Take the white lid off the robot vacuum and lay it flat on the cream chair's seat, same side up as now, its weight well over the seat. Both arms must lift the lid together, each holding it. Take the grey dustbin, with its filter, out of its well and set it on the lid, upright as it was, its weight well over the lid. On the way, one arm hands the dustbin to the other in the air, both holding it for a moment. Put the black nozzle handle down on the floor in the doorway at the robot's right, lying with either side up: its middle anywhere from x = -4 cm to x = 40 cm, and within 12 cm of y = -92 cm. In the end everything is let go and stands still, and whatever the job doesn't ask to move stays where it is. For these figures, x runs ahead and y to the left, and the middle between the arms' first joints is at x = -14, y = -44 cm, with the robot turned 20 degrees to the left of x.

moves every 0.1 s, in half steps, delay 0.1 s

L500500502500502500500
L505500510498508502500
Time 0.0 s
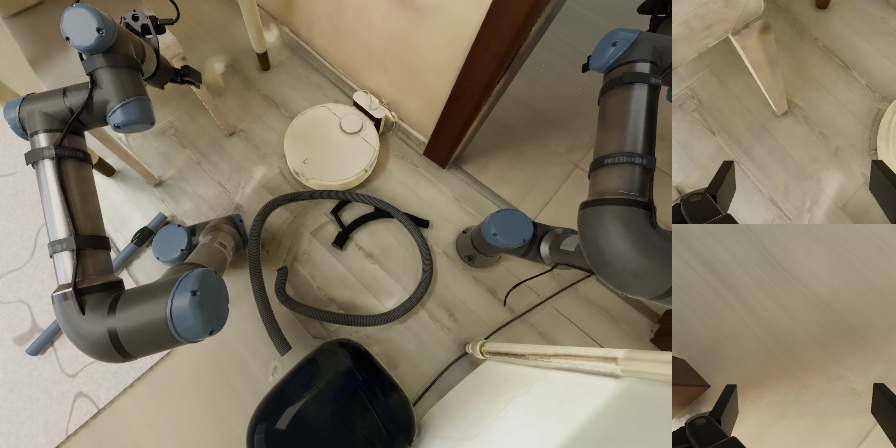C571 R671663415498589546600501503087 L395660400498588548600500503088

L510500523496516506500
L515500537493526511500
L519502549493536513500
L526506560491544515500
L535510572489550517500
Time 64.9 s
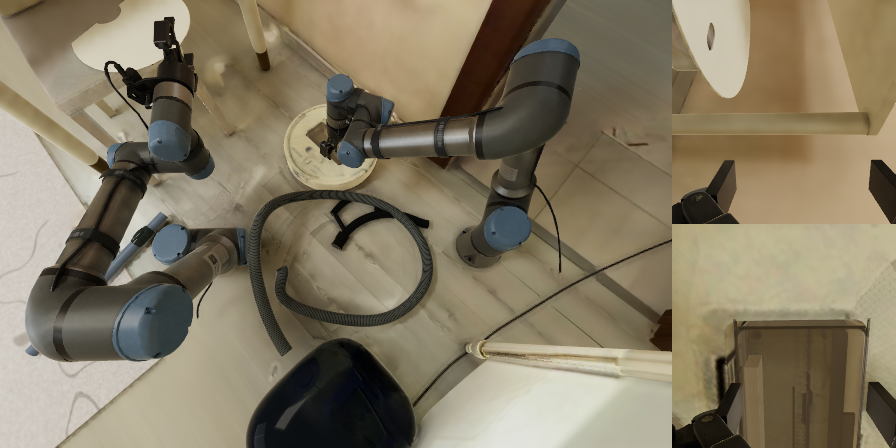C571 R496744403498600499428498430082 L404632414489501599500400501087

R502500500500500500491
R502498500
hold
hold
hold
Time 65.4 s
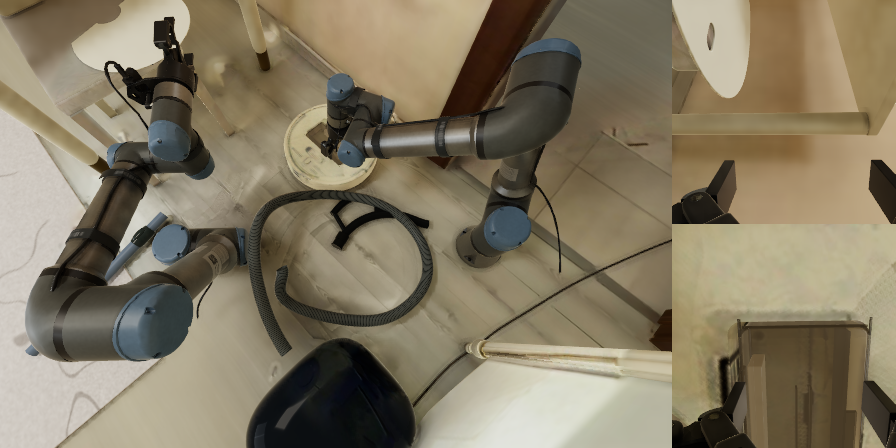C571 R496743403498600499428498430078 L404632414489501599500400501087

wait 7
R500488500500500500490
R500476500
R500450500
R500436500
R500422500
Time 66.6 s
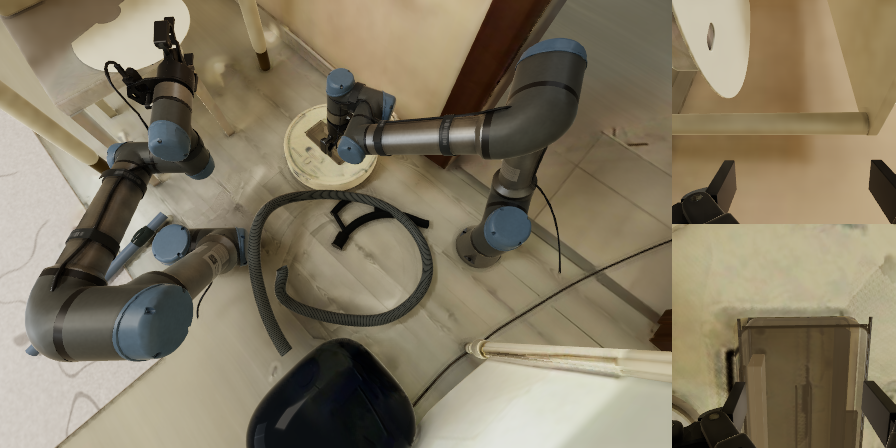C571 R496737403498600499428498430078 L404632414489501599500400501087

R500420498
R498432498500484500490
R494446498500470500490
R490458499502458500490
R488456499502458500490
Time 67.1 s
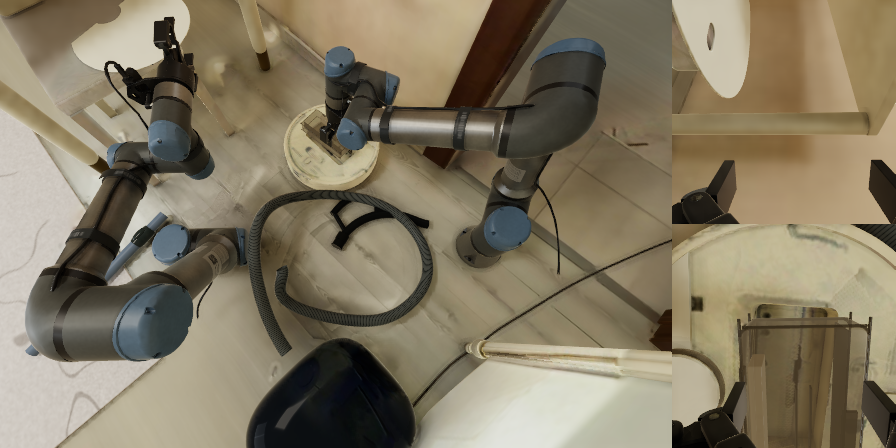C571 R496722403498600499437498422078 L404632414489501599500400501087

R490456499502458500490
R490456499500458498490
R490456499500458498490
R488456499500458498490
R490460499502458500490
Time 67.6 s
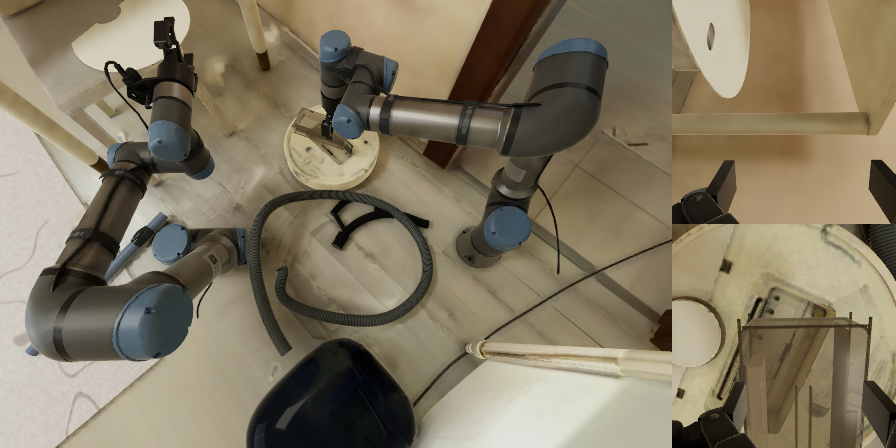C571 R494711403498600499466499406078 L404632414489501599500400501087

R490458499502458500490
R490458499502458498490
R490454499500458498490
R490458499500458498490
R490460499500458498490
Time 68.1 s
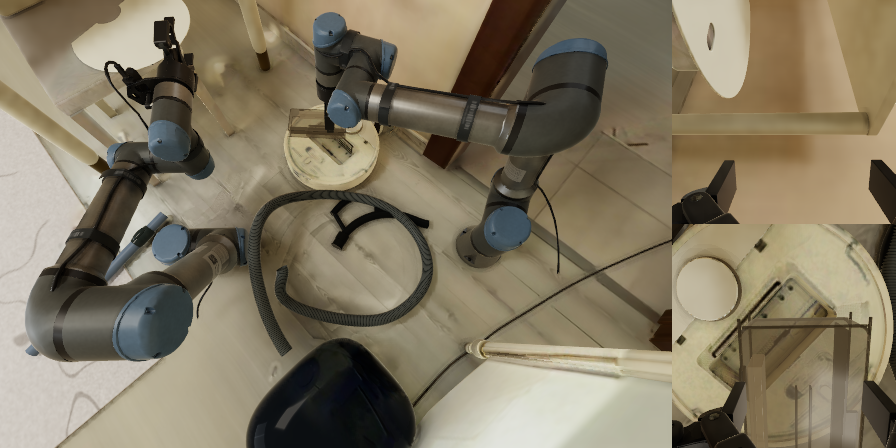C571 R491701403499600500499500400078 L404632414489501599500400501087

R492478499500474498490
R496494498500488500490
R500506498
R500504498
hold
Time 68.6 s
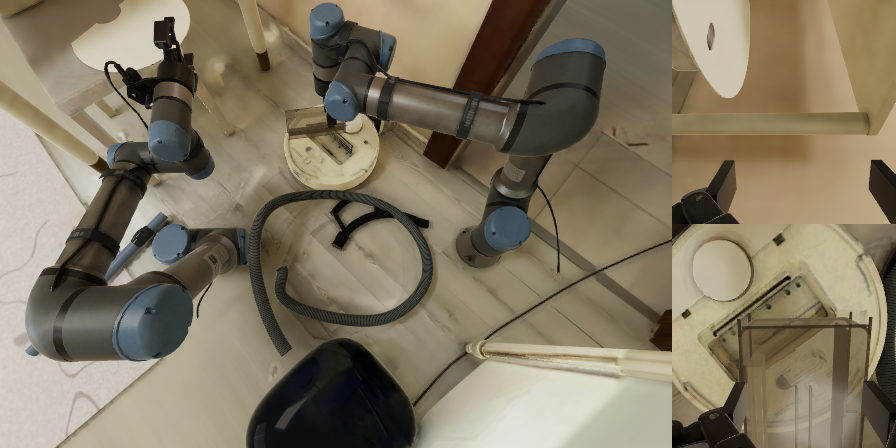C571 R490697403499600500514500401078 L404632414489501599500400501087

hold
L502504502498502500500
L511516511492504501500
L522534523484510499500
L536552534476516496500
L547570539467520492500
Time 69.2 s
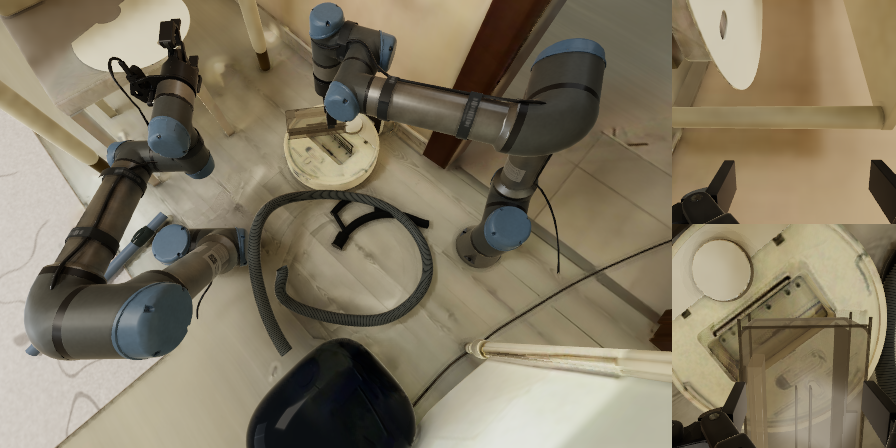C571 R490697403499600500514500401078 L406637416493507599500400507087

L559586538461522489500
L566600534453524487500
L574610525449528483500
L579614513444528480500
L582616496442528474500
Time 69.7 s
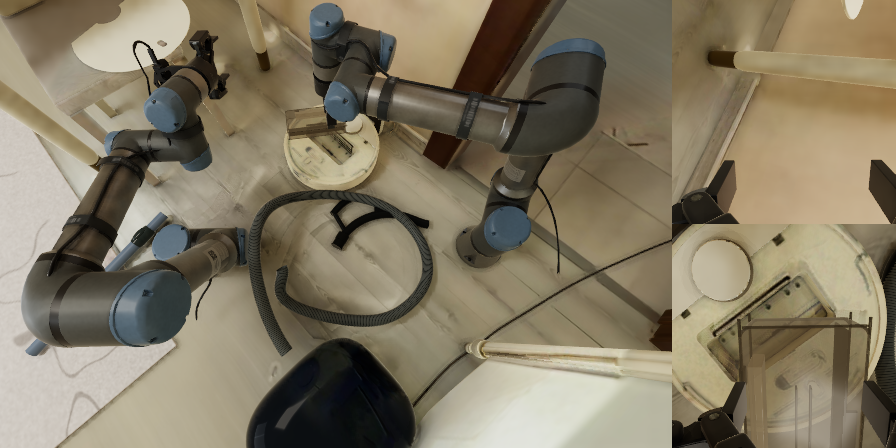C571 R490697403499600500514500401078 L421658424514541590495409542087

L585612480440526472500
L584604466438524470500
L583590456438520468500
L580574446440516466500
L576558441442514466500
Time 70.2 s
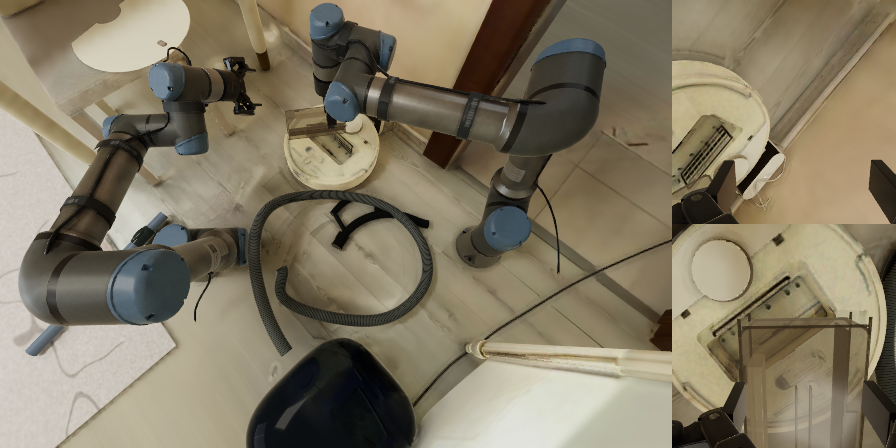C571 R490697403499600500514500401078 L440683417542571556489442581087

L568544437444512468500
L562528440448508470500
L552516446454504473500
L545508455460502477500
L536502463467502480500
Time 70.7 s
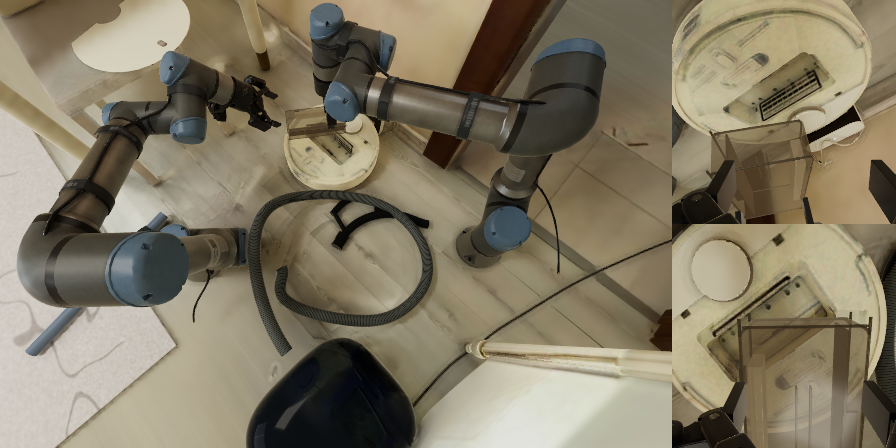C571 R490697403499600500514500401078 L454691404563575521486484598087

L526498474475500484500
L515496485485500491500
L506498496494500496500
hold
hold
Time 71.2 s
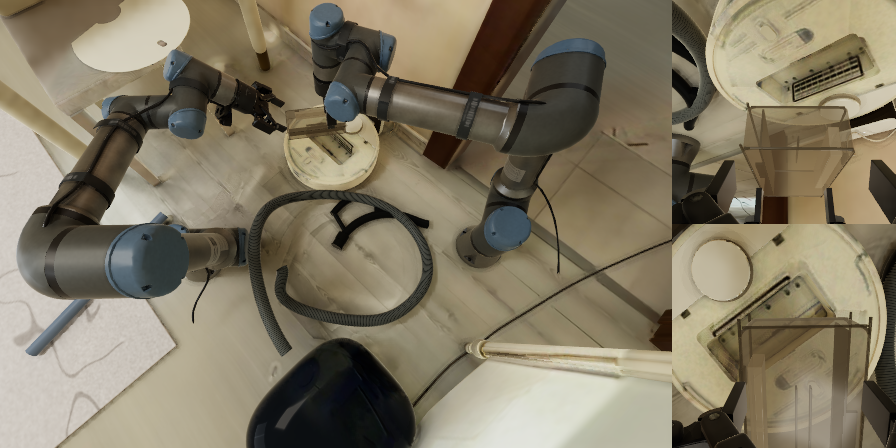C571 R490697403499600500514500401077 L459691399570571510486500599087

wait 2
L508506499
L516512499
L516514499
L514514499
L512516501
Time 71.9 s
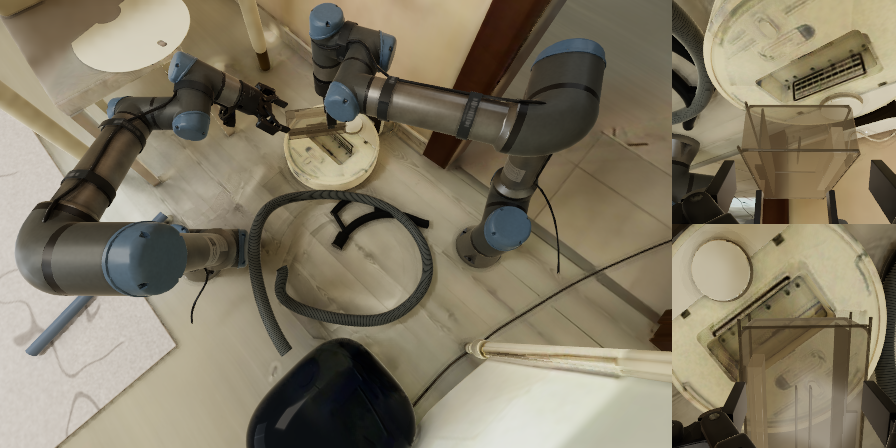C571 R490697403499600500514500401077 L461693399570571510486500599087

L514518501
L512516501
L512514499
L510512499
L508512501
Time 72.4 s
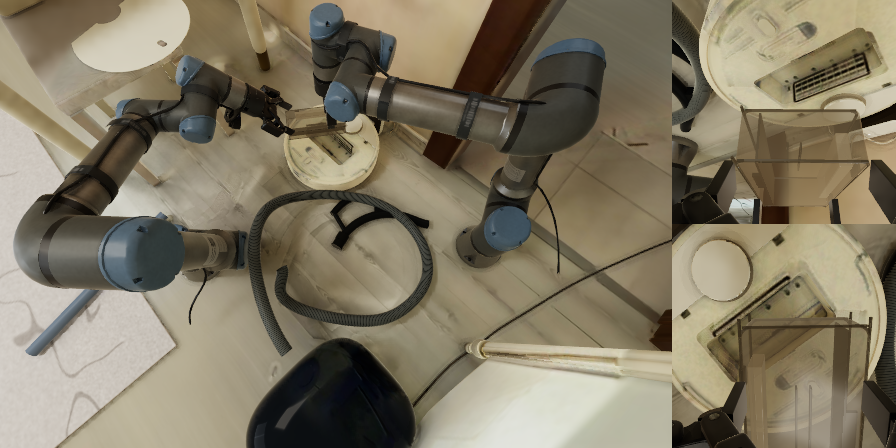C571 R490697403499600500514500401077 L464696399570571510486500599087

L508512501
L508512499
L506510500
L506508500
L504508500
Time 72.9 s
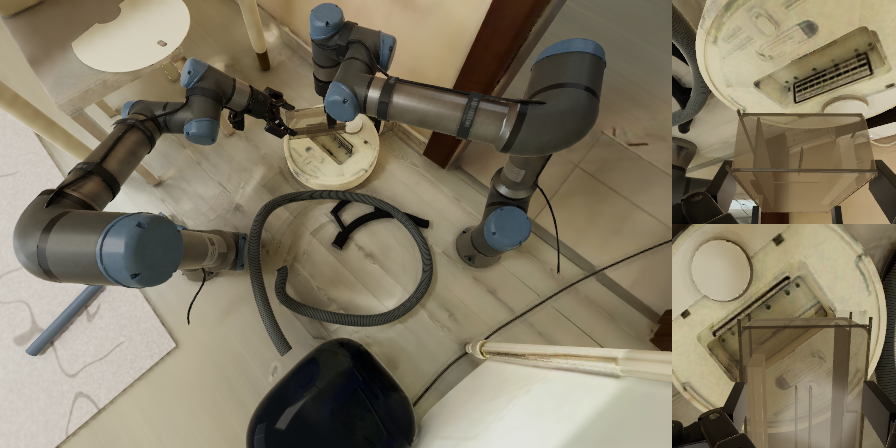C571 R490697403499600500514500401077 L466697400570571510486500599087

L504508500
L504508500
L504508500
L504506500
L502506500
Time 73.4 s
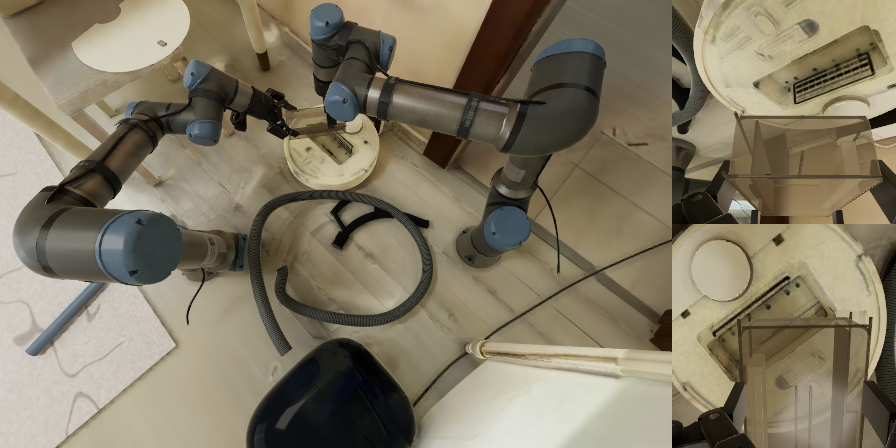C571 R490697403499600500514500401077 L467699400570571510486500599087

L504506500
L504506500
L504508500
L502506500
L502506500
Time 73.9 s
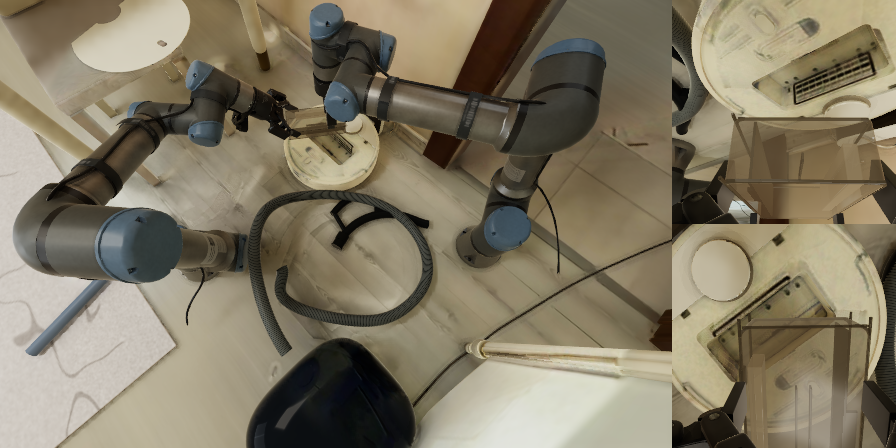C571 R490697403499600500514500401077 L468699400570571510486500599087

L504506500
L504506500
L502506498500498500478
L500504498500498500478
L500502498500500500479
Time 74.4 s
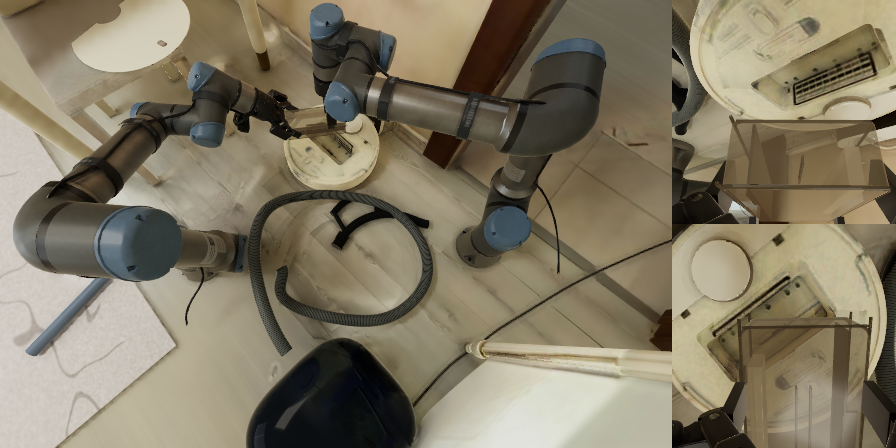C571 R490697403499600500514500401078 L469700400570571510486500599083

L500500500500500500486
L500500500500500500486
L500500500500500500486
hold
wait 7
R500500500500500500514
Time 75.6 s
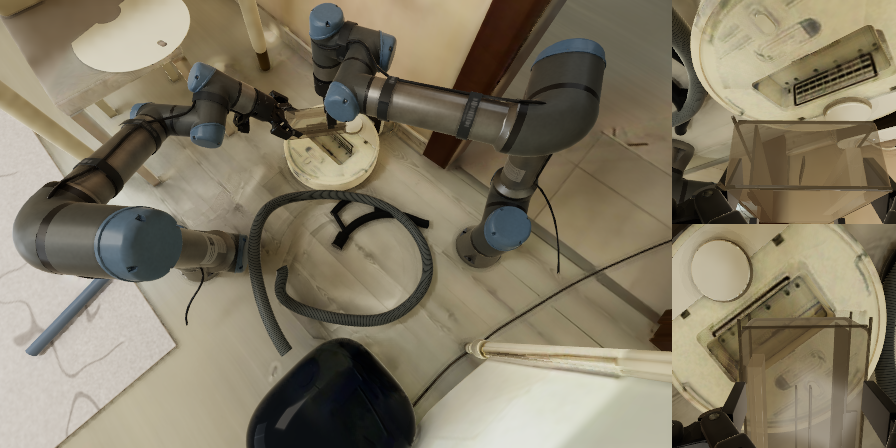C571 R490697403499600500514500401078 L469700400570571510486500599079

R500500500500500500510
R500500500500500500510
hold
hold
hold
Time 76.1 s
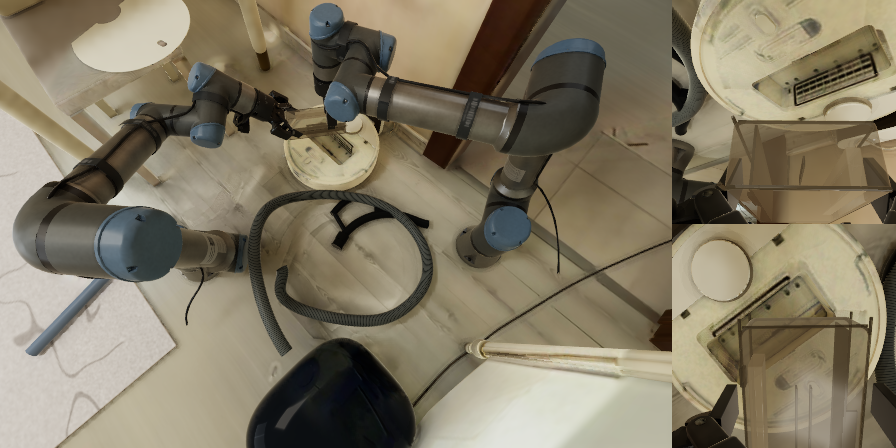C571 R490697403499600500514500401087 L469700400570571510486500599079

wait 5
R500476500
R500450500
R515420481
R533408460
R546400443
R546400443
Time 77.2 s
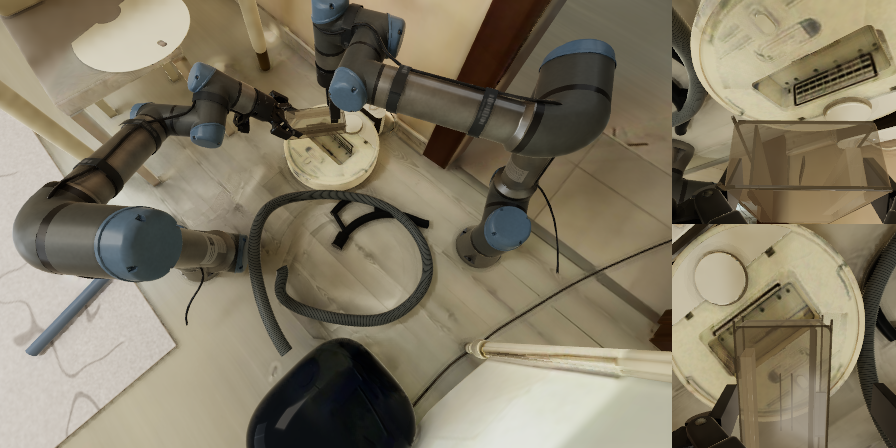C571 R494683399500600500514500401087 L469700400570571510486500599079

R530436464
R513472485
hold
hold
L482478505500484500490
L465458510500468500490
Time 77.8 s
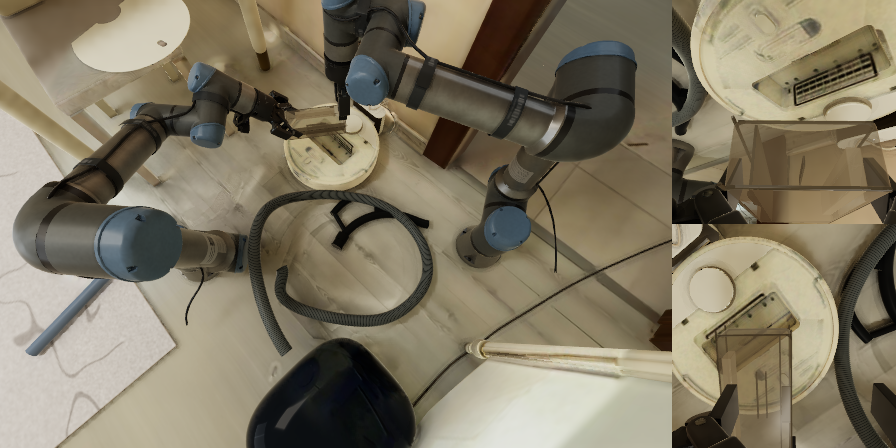C571 R499673393500600500514500401087 L469700400570571510485500599079

L437426516500456500490
L425412519500456500490
L415400522500456500490
L415400524500456500490
L415400522500456500490
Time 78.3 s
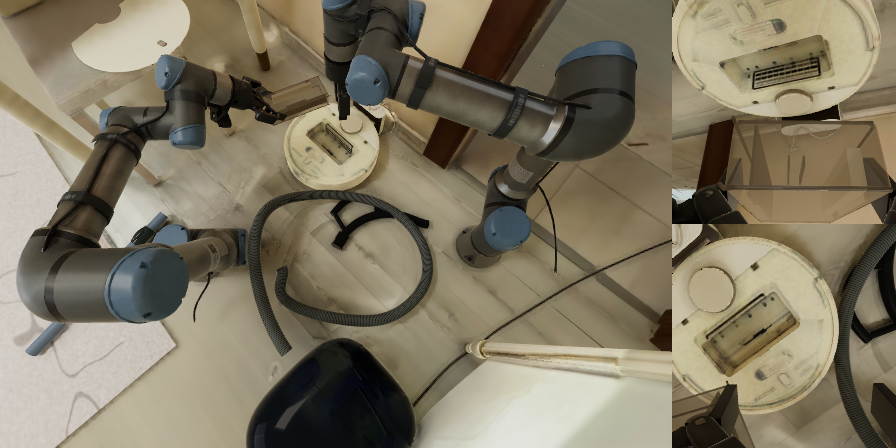C571 R499673393500600500514500401087 L454682404563571532454500589079

L417398522500456500490
L417398522500456500490
L417400522500456500490
L415400522500456500490
L415400520500456500490
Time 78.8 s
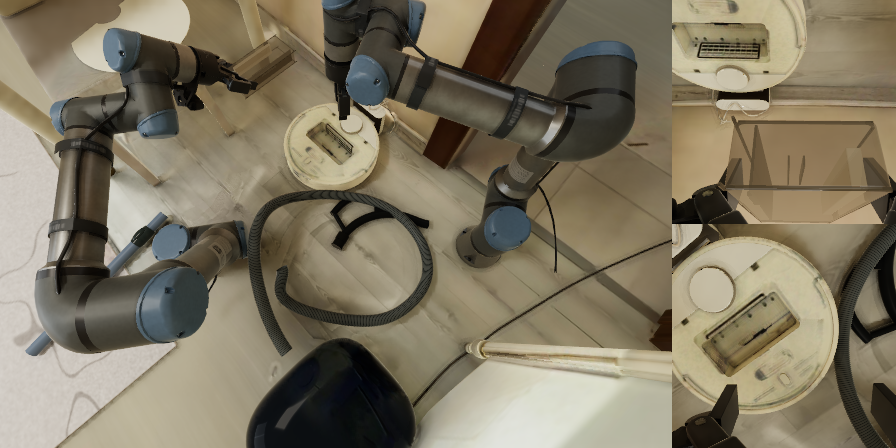C571 R499673393499600500514500401087 L435659409548571552427500568079

L415400520500456500490
L415400520500456500490
L447436514500472500490
L476472506500488500490
hold
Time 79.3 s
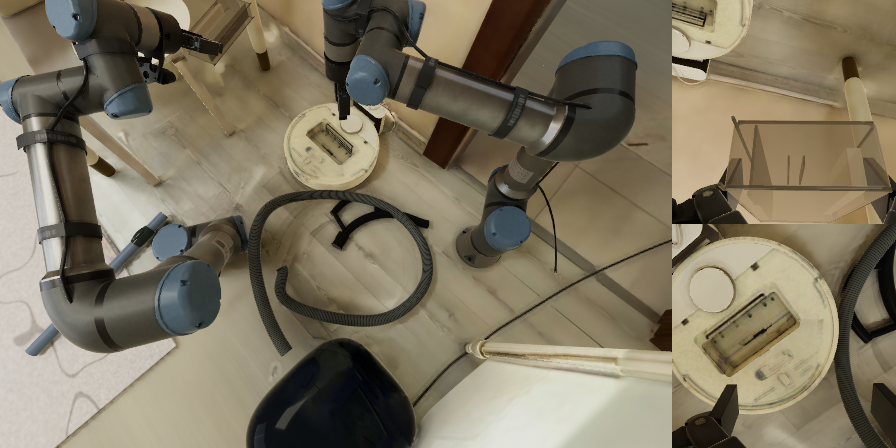C571 R499673393499600500514500401087 L419639413531570564410500544079

hold
L484504507500496500490
L444508528498490500490
L389510552498480500490
L336514567498474500490
L300514564500468500490
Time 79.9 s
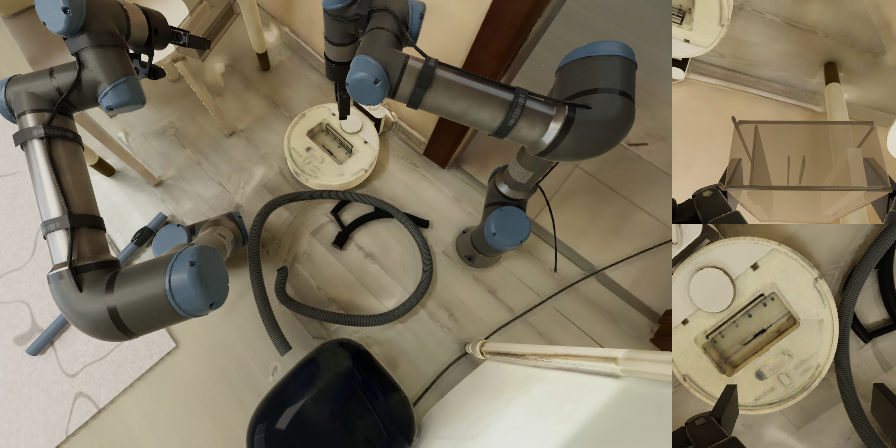C571 R499673393499600500514500401087 L406641419526571566407500536079

L283514551500468500490
L292512532500468500490
L327510516500474500490
L386508504500484500490
L448502500500494500490
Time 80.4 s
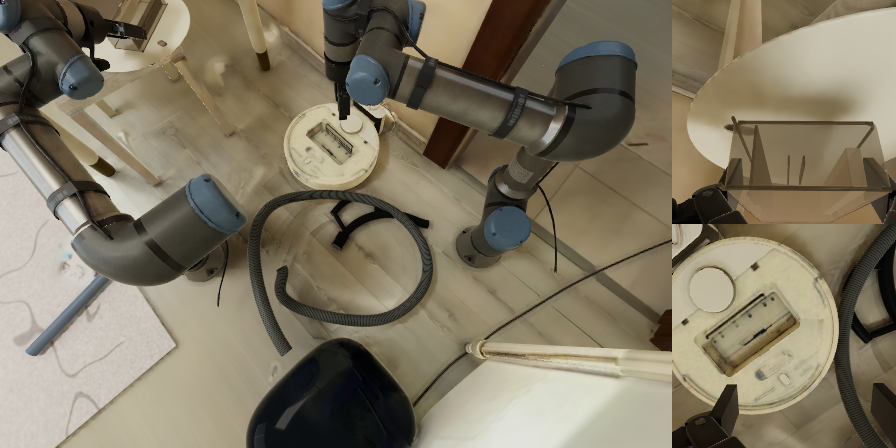C571 R499673393499600500514500401087 L362644428510571570401500514079

L488500499
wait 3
L500504500
L500506500
L500510500
L500508500
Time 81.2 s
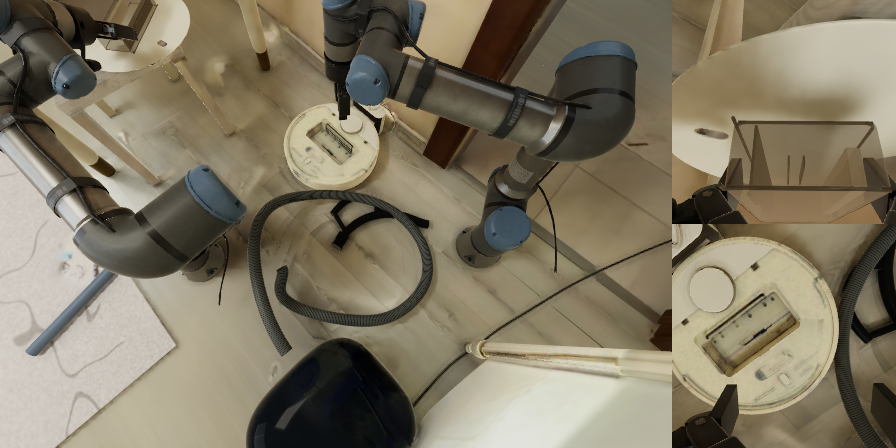C571 R499673393499600500514500401087 L358645428509571570401500512079

L500508500
L500508500
L500508500
L500508500
L500506500
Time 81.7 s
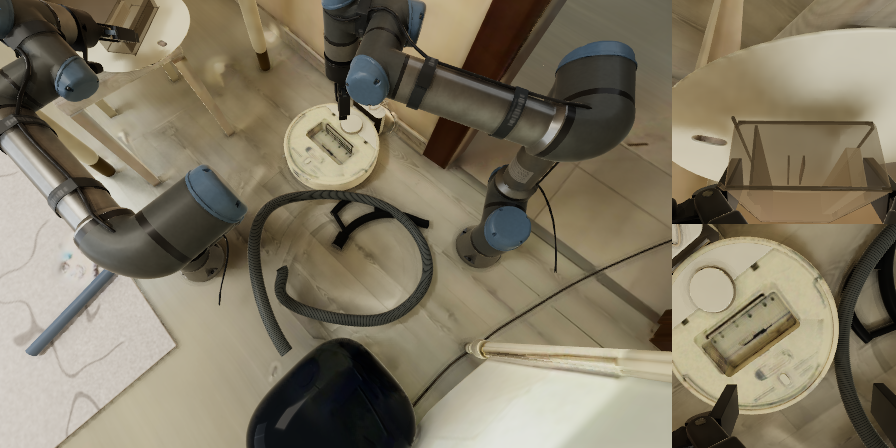C571 R499673393499600500514500401087 L358646428509571570401500512079

L502508500
L502506500
L502508500
L500506500
L500508498
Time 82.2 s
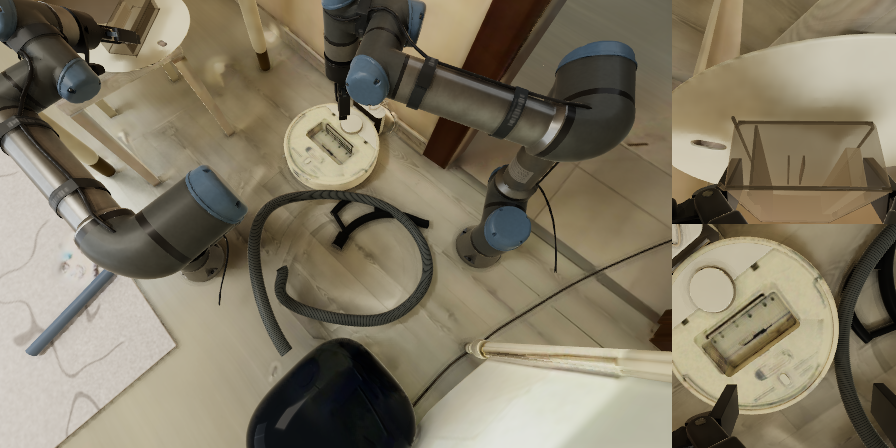C571 R499673393499600500514500401087 L358647428509571570401500513079

L500506498
L500506500
hold
hold
hold
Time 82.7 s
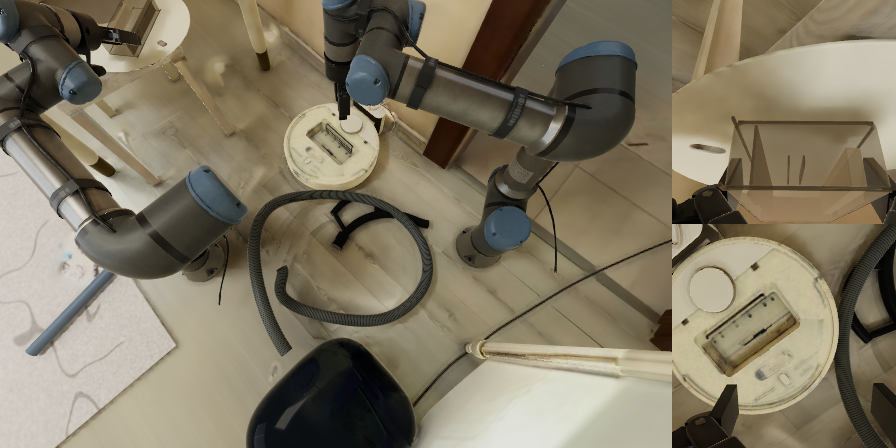C571 R499673393499600500514500401087 L358648428509571570401500512079

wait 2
L500504498502498500514
L500504498502498500509
L499482482502498500509
L496460468
L492430442
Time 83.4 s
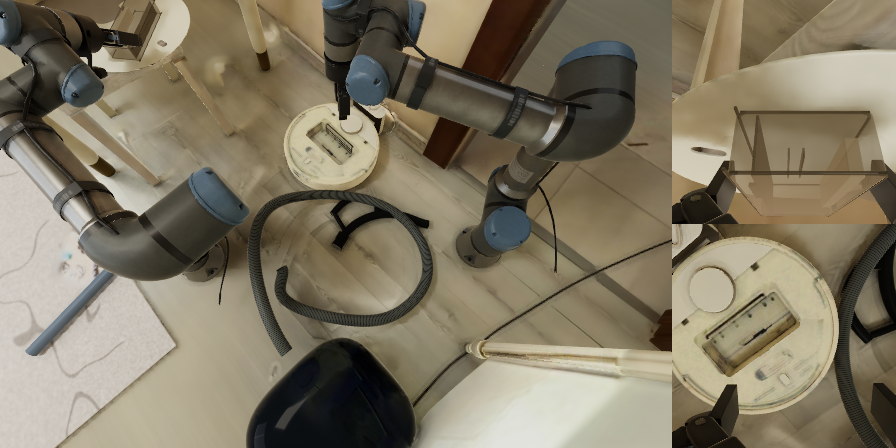C571 R499673393499600500514500401087 L358647426508570570401500511088

L491416430
L491402422
L491402422
L495438452
L499474480
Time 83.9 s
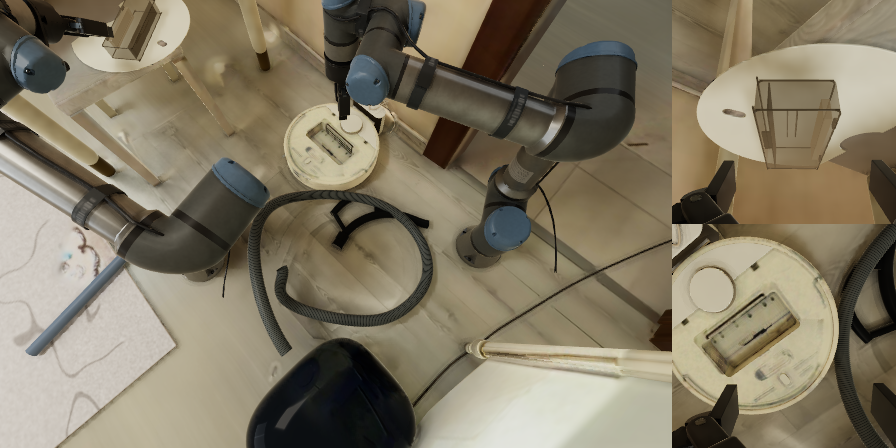C571 R499673393499600500514500401087 L356628411508570571401500511088

hold
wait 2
R498506494
R495526482
R489554461500496500500
R488584439500494500500
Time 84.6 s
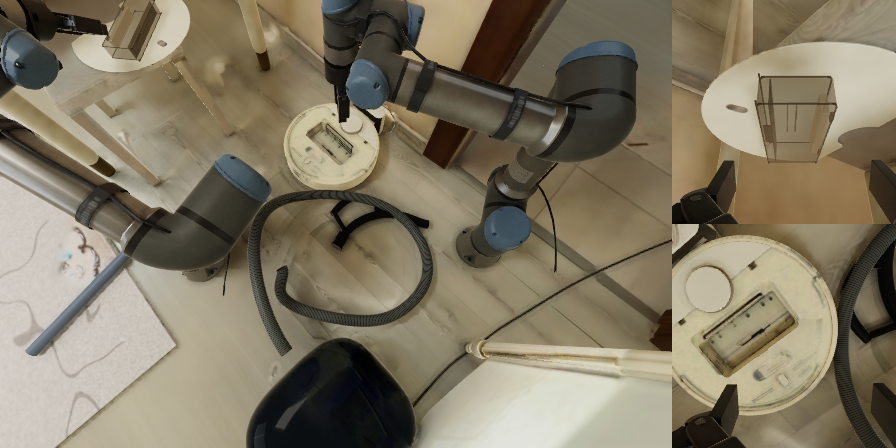C571 R498676391500600500514500401087 L356627410508570571401500511088

R491608420500492500500
R500628408500490500500
R511640399500490500500
R527648392500488500500
R543650391500490500500
